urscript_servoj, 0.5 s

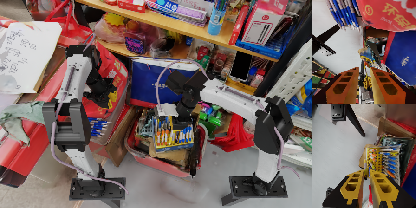R joints 47 110 91 -67 -24 -49, 206 16 130, -26 33 -91, 96 16 -21, 11. L joints 0 102 93 -92 19 -66, 286 255 176, -18 -32 -93, 92 -38 -4, 22. Camera -158 87 959, 49 0 -87, -1 -100 0
servoj([0.8234, 1.9179, 1.5957, -1.1742, -0.4234, -0.8538]) # right
rq_move(225) # right
servoj([-0.0045, 1.7865, 1.6241, -1.5976, 0.3340, -1.1461]) # left
rq_move(195) # left

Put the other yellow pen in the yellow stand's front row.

servoj([0.8226, 1.9416, 1.5854, -1.1127, -0.3873, -0.8578]) # right
rq_move(255) # right
servoj([0.0040, 1.7837, 1.6260, -1.5895, 0.3092, -1.1419]) # left
rq_move(194) # left
